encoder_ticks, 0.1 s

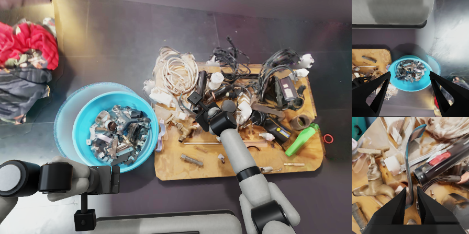R joints -20 13 -21 -68 -18 46 -43, 550 -152 34, 26 25 -93, 70 -71 0, 25. L joints -3 72 -6 -142 -24 -51 -92, 302 181 238, 0 -2 -100, -2 100 -2, 89. Camera 262 -2 891, 33 -5 -94, -4 -100 4
1817,2191,1805,1269,1838,2577,1554,25,2017,2871,1978,433,1772,1472,1001,89

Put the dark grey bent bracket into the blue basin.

1820,2190,1805,1270,1839,2582,1555,0,2024,2878,1986,431,1772,1470,1009,89
